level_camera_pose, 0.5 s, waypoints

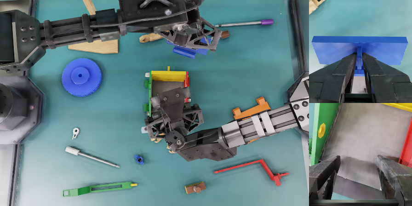R 4 771 160, -20 76 62, 96 3 29, 43. L 55 621 305, 15 96 25, 93 -6 -36, 4. Camera 792, -4 97 22, 100 5 0
R501693290480576562596503529043 L514655326515596525593494464004

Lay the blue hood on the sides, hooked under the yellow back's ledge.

R502695291481577561595500530044 L512662323513599491598486484000
